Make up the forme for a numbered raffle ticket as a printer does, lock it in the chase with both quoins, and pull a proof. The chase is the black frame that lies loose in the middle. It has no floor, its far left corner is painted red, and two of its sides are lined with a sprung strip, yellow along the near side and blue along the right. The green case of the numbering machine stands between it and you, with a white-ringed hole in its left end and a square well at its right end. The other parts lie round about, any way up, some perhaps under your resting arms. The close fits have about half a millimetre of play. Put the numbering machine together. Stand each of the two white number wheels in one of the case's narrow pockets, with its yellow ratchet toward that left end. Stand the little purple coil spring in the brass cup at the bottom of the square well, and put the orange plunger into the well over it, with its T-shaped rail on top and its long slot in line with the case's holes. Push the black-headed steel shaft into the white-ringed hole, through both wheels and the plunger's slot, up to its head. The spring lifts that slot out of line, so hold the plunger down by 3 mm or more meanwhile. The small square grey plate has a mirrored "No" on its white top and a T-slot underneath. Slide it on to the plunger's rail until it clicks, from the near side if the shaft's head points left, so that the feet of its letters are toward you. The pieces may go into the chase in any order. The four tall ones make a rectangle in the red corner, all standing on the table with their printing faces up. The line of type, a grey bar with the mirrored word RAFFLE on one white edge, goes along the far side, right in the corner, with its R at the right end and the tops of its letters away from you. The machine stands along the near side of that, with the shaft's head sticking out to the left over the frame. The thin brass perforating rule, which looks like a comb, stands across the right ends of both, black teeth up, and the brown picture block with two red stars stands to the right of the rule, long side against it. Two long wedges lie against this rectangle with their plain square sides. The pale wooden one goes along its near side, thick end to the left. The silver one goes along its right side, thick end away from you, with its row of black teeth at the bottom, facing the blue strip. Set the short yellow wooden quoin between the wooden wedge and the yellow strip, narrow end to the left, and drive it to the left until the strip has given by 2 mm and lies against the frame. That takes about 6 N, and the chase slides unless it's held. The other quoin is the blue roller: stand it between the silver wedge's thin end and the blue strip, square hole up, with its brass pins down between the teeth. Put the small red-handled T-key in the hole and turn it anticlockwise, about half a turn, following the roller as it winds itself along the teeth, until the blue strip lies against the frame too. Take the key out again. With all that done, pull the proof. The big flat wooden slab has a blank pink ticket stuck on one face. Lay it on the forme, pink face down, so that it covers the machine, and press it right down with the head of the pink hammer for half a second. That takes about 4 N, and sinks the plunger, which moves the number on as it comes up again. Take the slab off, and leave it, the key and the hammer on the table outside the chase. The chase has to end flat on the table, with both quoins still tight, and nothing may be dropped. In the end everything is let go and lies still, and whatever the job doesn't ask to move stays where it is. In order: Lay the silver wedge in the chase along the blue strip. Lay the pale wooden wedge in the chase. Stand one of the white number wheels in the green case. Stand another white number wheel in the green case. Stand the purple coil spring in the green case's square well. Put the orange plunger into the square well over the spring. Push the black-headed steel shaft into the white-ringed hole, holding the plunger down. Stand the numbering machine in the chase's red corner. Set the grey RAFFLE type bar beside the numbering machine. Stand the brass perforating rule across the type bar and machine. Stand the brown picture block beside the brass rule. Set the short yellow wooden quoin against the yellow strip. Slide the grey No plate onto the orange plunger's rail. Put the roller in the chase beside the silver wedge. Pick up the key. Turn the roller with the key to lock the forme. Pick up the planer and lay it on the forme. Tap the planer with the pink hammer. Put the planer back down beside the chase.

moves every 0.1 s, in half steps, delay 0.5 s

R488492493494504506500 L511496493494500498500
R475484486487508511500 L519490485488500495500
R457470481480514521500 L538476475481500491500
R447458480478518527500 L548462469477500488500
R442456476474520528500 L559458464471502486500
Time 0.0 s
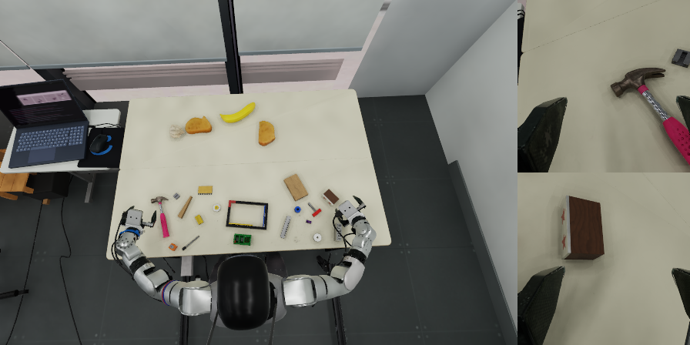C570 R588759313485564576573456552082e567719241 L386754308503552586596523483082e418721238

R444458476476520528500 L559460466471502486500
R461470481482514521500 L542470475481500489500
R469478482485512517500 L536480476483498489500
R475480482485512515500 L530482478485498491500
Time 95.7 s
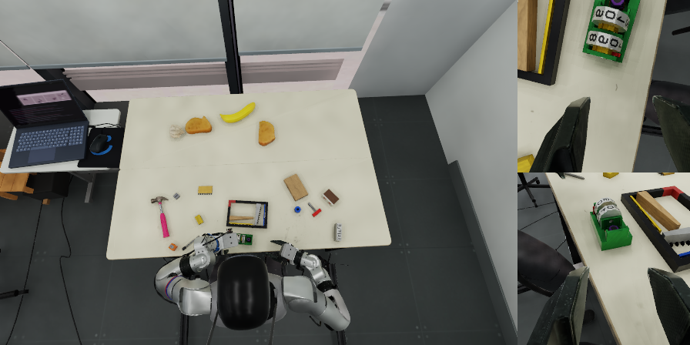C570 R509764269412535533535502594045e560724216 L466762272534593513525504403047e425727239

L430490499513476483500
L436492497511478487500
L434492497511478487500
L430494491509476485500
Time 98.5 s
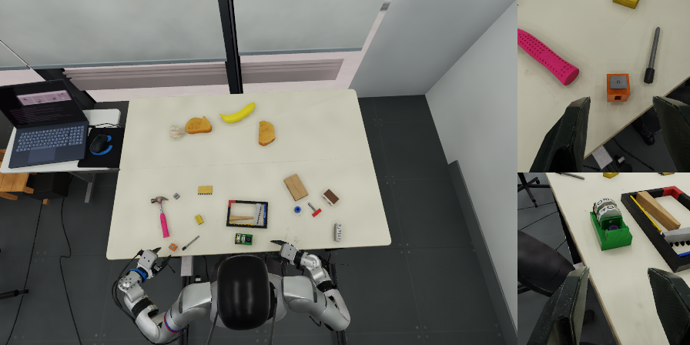C570 R509764269412535533535502594045e560724216 L410763266541564565585500447047e425722209

L498498496
hold
hold
hold
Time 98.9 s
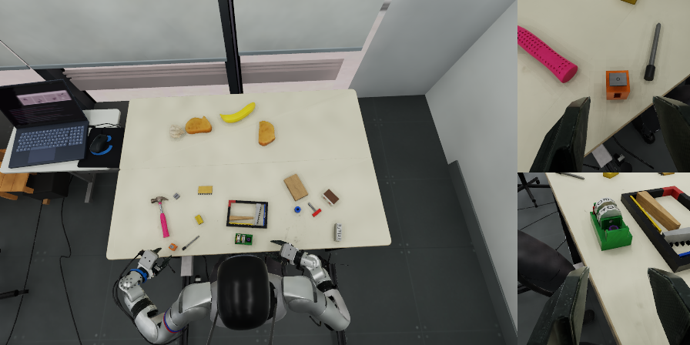C570 R509764269412535533535502594045e560724216 L410764266541564565584500446047e424721209

hold
L505508510
L511518521
L514524525
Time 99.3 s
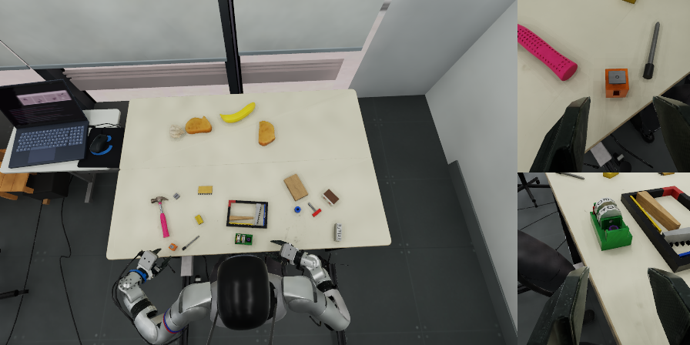C570 R509764269412535533535502594045e560724216 L409763266541564565584500446047e424721208

L515530519
L513528513
L509520509
L508516507
L508516507
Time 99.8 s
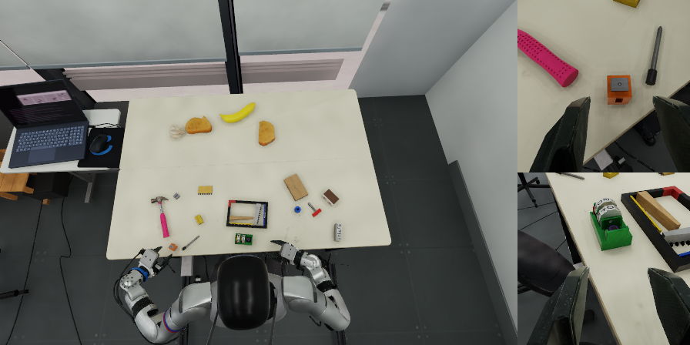C570 R509764269412535533535502594045e560724216 L411765269541563566584501446047e424722210

L507516509
L507516509
L507516509
L508514507
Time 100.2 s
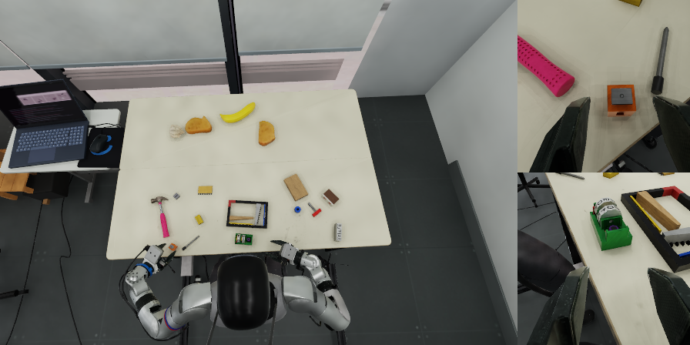C570 R509764269412535533535502593045e560724216 L412768271541564565584500446047e424723212

L506512502498500500495
L504508500500500500495
L502506500
L502504500
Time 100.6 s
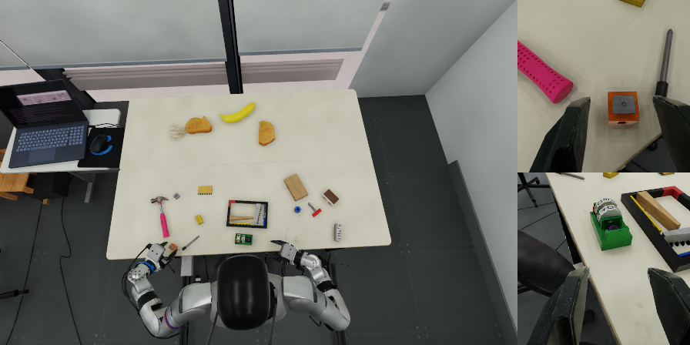C570 R509764269412535533535502593045e560724216 L413769273541564565585500447047e425724213

hold
hold
L502502500498500500467
L500502500498500500467
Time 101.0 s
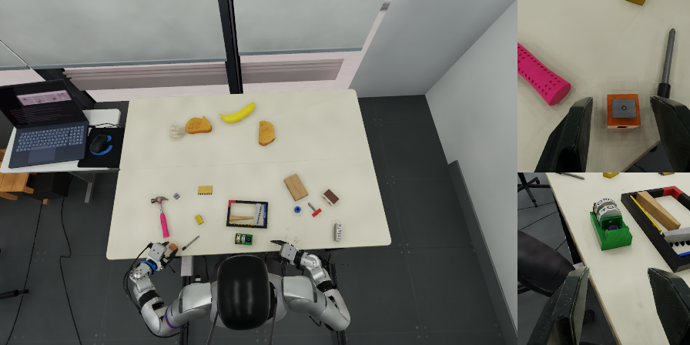C570 R509764269412535533535502594045e560724216 L414770273541564565585500447043e425725213

L500500500500500500480
L502500500500500500489
L500500500500500500489
L500500500500500500489
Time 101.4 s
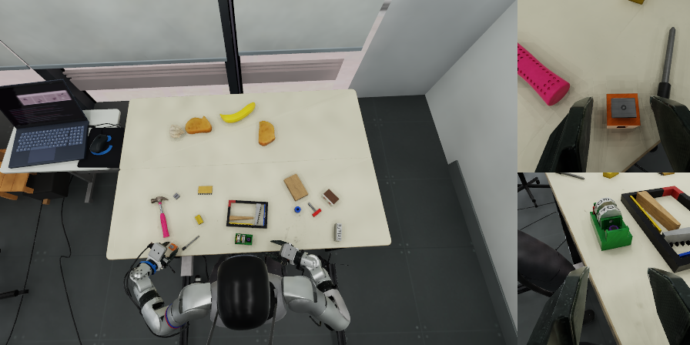C570 R509764269412535533535502594045e560724216 L414771273541564565585500447030e425725213

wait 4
R490500503496498494500 L500482500
R477502506495498486500 L500466500
R469502508493498481500 L530454504500512502490
R469504508493498479500 L555452512500522502490
R478502504493498483500 L557462512500522500490
R488502501497498490500 L565474513498524500490
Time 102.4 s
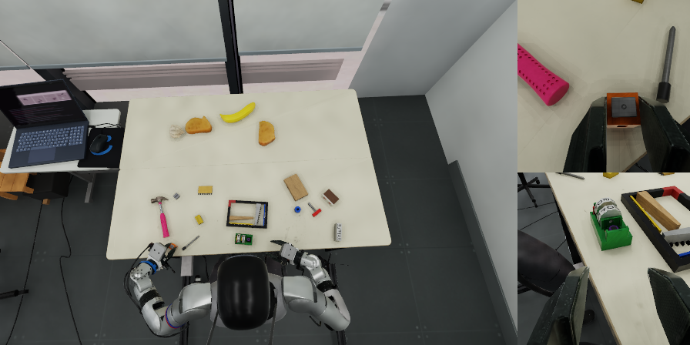C570 R509764270412535532535502594045e560724217 L414771273541565565585500447022e425725212

R496502500 L576482509496528500490
L576486507496530502490
L578488505494532502490
L580490506494532504490
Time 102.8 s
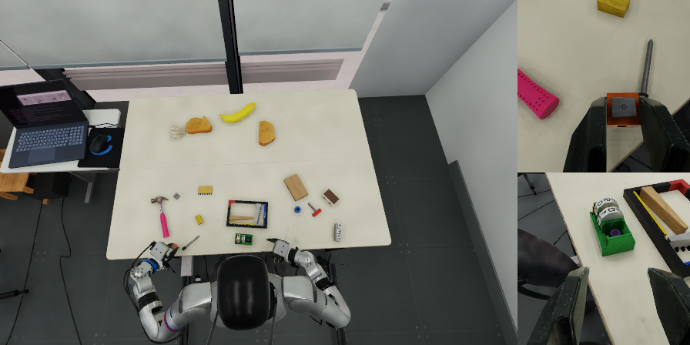C570 R504764271416545530535503594045e561724219 L420764273545566559579500439022e424722210

L578490505494530504490
L578490503494532504490
L582490502494534504490
L576492501494530504490
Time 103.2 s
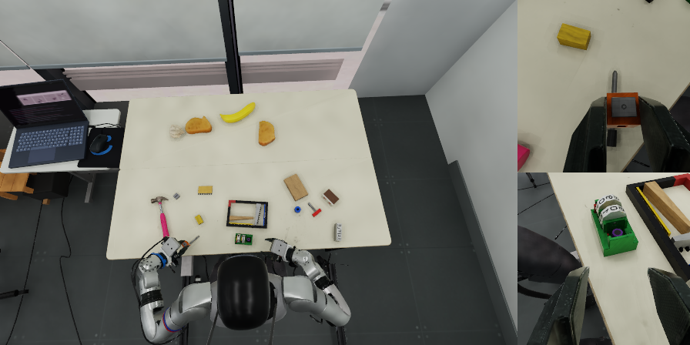C570 R503764271417547529535503594045e561724219 L433762274554568549569498427022e423721210

L578494499492530503490
L580494500492532503490
L574494497492530503490
L577496493492530503490
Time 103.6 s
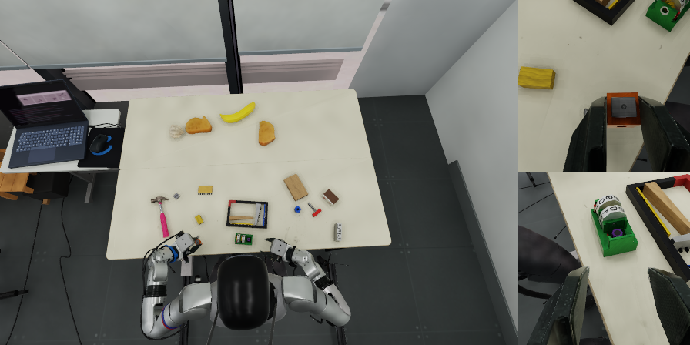C570 R503764271417547529534502594045e561724220 L446760276561570536553497415022e421721215

L579494494492532503490
L575496493492532503490
L577498493490532503490
L579498494490532503490
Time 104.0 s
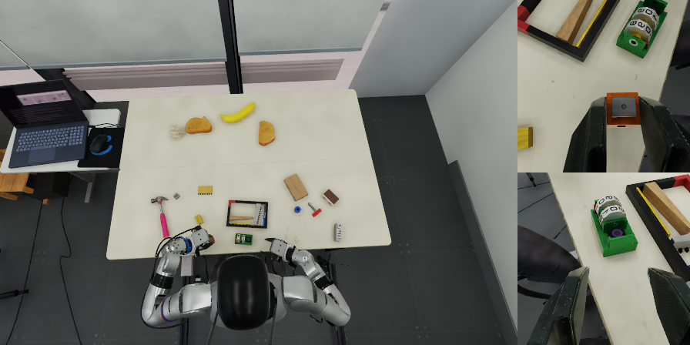C570 R503764271417547529534502594045e561724220 L460758277565572522537495407022e420722224

L575496495490530503490
L567500493490528505490
L560502496492526505490
L554502496494524506490
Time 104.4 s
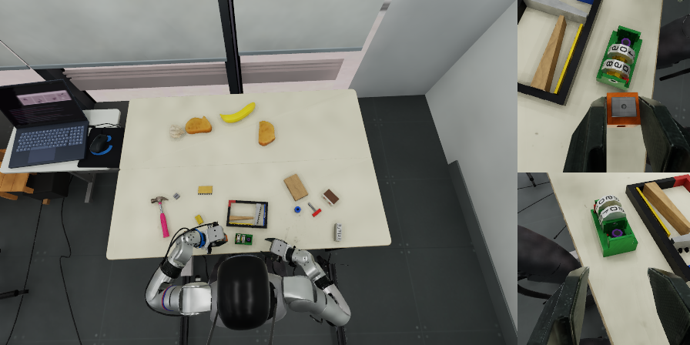C570 R503764271417547529534502594045e561724220 L473756278567574508520492402022e421725237

L542502499494518504490
L528512500496512504490
L518520501500508502490
L512520503502508502490
